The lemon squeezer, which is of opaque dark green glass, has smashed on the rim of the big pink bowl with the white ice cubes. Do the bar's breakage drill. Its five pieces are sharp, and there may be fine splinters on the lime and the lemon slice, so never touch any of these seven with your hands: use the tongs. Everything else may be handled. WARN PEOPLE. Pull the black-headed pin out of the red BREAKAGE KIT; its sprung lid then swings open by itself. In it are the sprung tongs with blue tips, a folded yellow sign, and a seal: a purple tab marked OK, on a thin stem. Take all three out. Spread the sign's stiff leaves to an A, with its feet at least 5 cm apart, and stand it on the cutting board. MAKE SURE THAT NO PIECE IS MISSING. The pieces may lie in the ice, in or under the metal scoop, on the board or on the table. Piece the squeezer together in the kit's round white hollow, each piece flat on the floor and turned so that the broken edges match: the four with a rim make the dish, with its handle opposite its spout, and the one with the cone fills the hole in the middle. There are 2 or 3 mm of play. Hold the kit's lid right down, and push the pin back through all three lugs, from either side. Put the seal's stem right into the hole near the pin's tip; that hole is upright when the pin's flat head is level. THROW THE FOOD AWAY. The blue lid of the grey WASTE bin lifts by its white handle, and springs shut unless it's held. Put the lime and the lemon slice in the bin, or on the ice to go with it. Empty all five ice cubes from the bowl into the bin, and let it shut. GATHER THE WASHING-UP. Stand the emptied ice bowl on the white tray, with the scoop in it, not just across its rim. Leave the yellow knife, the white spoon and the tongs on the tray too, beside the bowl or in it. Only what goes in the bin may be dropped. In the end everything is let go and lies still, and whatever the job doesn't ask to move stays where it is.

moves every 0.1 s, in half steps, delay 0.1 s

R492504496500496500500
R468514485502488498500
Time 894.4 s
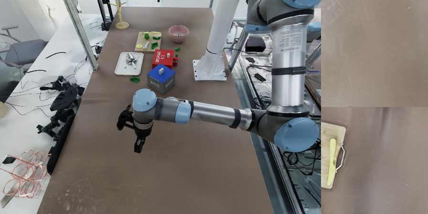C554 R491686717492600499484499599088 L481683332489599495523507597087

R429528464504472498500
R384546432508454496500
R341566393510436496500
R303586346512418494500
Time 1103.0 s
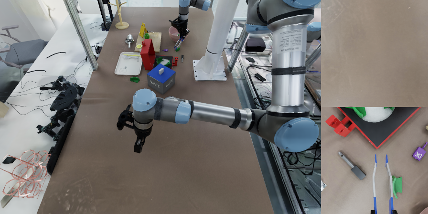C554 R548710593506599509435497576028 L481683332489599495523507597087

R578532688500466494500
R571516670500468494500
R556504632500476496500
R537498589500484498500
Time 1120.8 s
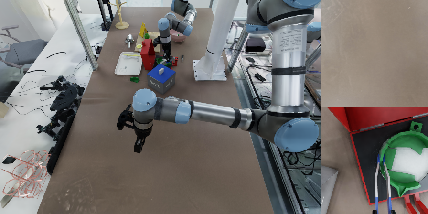C554 R517724533515599499534496594023 L481683332489599495523507597087

hold
hold
R500500500500500500496
R500500500500500500490
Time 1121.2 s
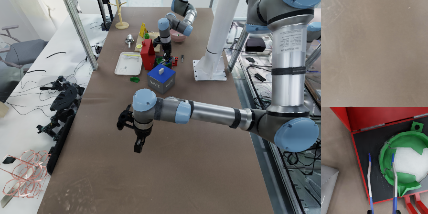C554 R517724533515599499534496594037 L481683332489599495523507597087

R500500500500500500490
R500500500500500500490
hold
hold
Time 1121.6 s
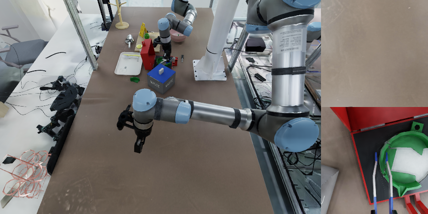C554 R517724533515599499533496594027 L481683332489599495523507597087

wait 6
R500488500
R500476500
R500468500
R498458498
R496452500
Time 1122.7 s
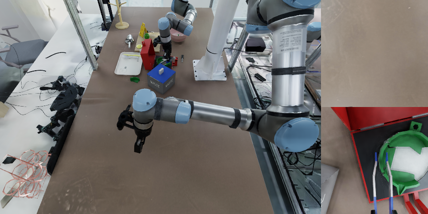C554 R517722533515599499533496594027 L481683332489599495523507597087

R496458500
R498468500
R498480500
R498488500
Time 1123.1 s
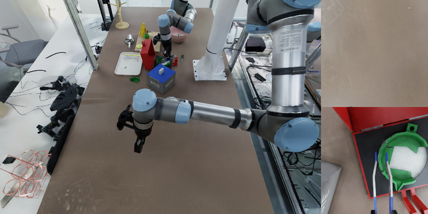C554 R517718533515599499533496594027 L481683332489599495523507597087

R496492500
R496494500
R496496500
R496496500
R498496500
R498496500
R498496500
R498496500
R498496500
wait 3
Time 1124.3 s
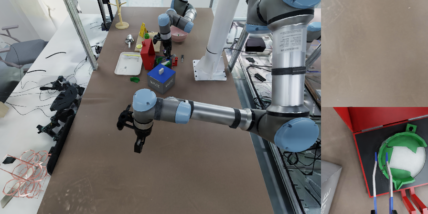C554 R517717533515599499533496594027 L481683332489599495523507597087

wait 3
R490478494500498500500
R469416479500492502500
R447336466500484502500
R433264458498476502500
R445296466498480502500
